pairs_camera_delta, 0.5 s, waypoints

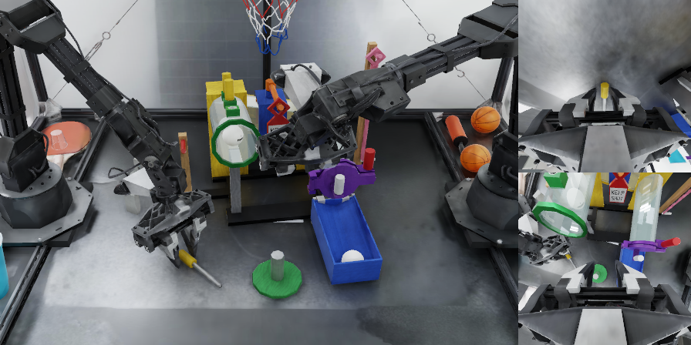R 58 -6 910, -17 39 90, 96 -13 24, 44. L -139 156 1000, 14 87 47, 68 -43 59, 30. Camera 729, 0 -81 -59

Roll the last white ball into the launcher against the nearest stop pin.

R: position x=+104 y=+100 z=-10 rotation rx=-23.0 ry=+9.5 rz=-1.2 grip=+1 | L: position x=-2 y=+0 z=+1 rotation rx=+0.1 ry=-0.1 rz=+0.2 grip=+1
